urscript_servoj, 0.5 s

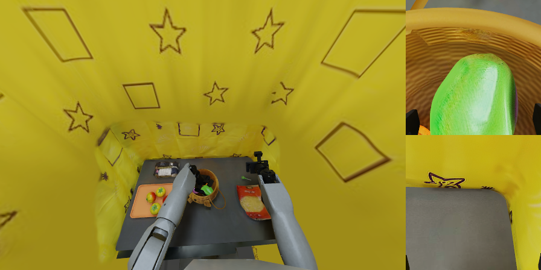R joints 7 -8 -1 99 -1 -41 1, 588 -290 254, 78 -7 -63, 1 -99 12, 89. L joints 12 6 -19 -64 -47 -20 85, 469 27 100, -30 -52 -80, -88 47 2, 79. Torso joints -66. Base. Camera 158 61 985, 69 0 -73, 0 -100 0
servoj([0.1149, -0.1459, -0.0158, 1.7217, -0.0169, -0.7190, 0.0109]) # right
rq_move(3) # right
servoj([0.2155, 0.0981, -0.3293, -1.1106, -0.8147, -0.3471, 1.4844]) # left
rq_move(32) # left
set_torso([-0.066])
set_base([0.000, 0.000, 0.0000])

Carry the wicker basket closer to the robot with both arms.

rq_move(12) # right
servoj([0.2218, 0.0986, -0.3289, -1.1003, -0.8117, -0.3509, 1.4912]) # left
rq_move(20) # left
set_base([0.000, 0.000, 0.0002])
